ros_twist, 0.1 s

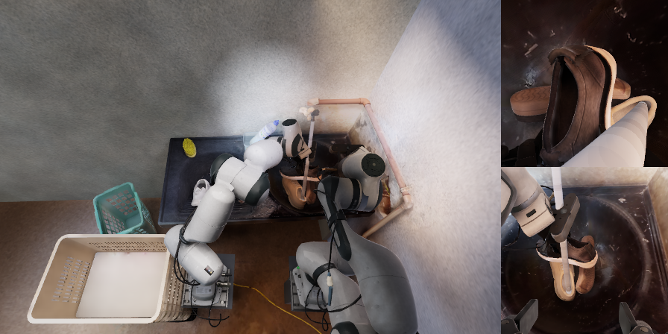R 348 -302 261, 46 0 -89, 0 -100 0, 89. L 523 -237 -17, -18 -34 -92, -96 25 10, 57. Camera -184 33 1157, 52 2 -85, 3 -100 0

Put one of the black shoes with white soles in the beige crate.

right_twist: {linear: {x: 0.000, y: 0.000, z: 0.000}, angular: {x: 0.00, y: 0.00, z: 0.00}}
right_gripper: {position: 0.089}
left_twist: {linear: {x: -0.008, y: 0.012, z: 0.024}, angular: {x: 0.04, y: 0.02, z: 0.02}}
left_gripper: {position: 0.017}
